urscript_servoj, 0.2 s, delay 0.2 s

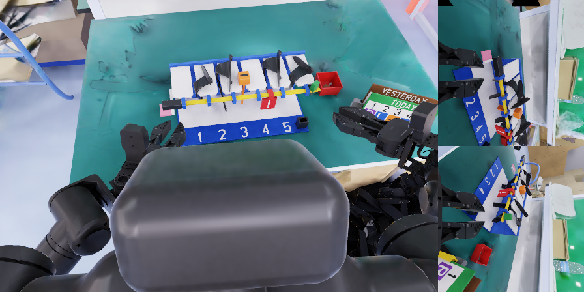R joints 25 -30 -32 -116 -26 22 51, 448 -356 126, 75 56 -35, 60 -80 0, 22. L joints 10 38 -21 -141 45 37 35, 440 91 125, 87 -27 -41, -28 -96 4, 24. Camera 5 4 775, 50 -4 -87, -7 -100 0
servoj([0.4373, -0.5235, -0.5510, -2.0231, -0.4498, 0.3844, 0.8969]) # right
rq_move(203) # right
servoj([0.1675, 0.6712, -0.3630, -2.4654, 0.7922, 0.6488, 0.6036]) # left
rq_move(198) # left

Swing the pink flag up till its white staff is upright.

rq_move(199) # right
servoj([0.2180, 0.7211, -0.4037, -2.2029, 0.5928, 0.2914, 0.3300]) # left
rq_move(196) # left
